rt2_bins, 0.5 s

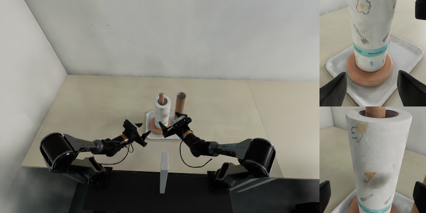R 256 -43 200, 78 57 -26, 59 -81 0, 99. L 224 89 141, 67 -61 -43, -68 -74 -1, 60. Camera -184 -8 952, 57 2 -82, 4 -100 0

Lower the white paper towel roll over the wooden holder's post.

0 127 127 129 128 128 128 0 128 128 128 128 128 128 101
